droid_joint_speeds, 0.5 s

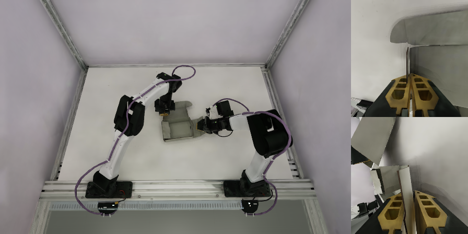R joints 16 102 42 -1 -39 30, 300 -110 25, 17 70 -69, 0 -70 -71, 9. L joints -33 141 123 -80 -4 -35, 377 73 41, -9 14 -99, 3 -99 -14, 1. Camera -157 11 955, 49 0 -87, -1 -100 0

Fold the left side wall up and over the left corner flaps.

[0.00, 0.00, 0.00, 0.00, 0.00, 0.00, 0.92, 0.00, -0.01, -0.02, 0.01, -0.01, 0.00, 1.00]
